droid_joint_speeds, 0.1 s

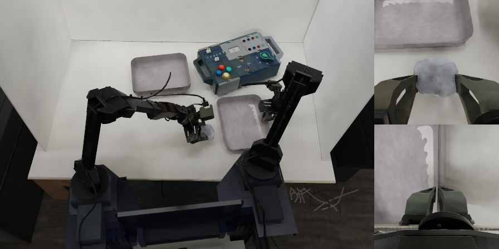R joints -35 19 39 22 43 -53, 258 -394 25, 0 32 -95, 1 -95 -32, 2. L joints -56 22 29 -65 20 93, 202 -130 72, 0 -57 -82, -100 2 -1, 51. Camera -425 15 1233, 50 -6 -86, -12 -99 0

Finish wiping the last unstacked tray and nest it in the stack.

[0.00, 0.00, 0.00, 0.00, 0.00, 0.00, 1.00, 0.00, 0.17, -0.01, -0.42, -0.07, 0.45, 0.56]
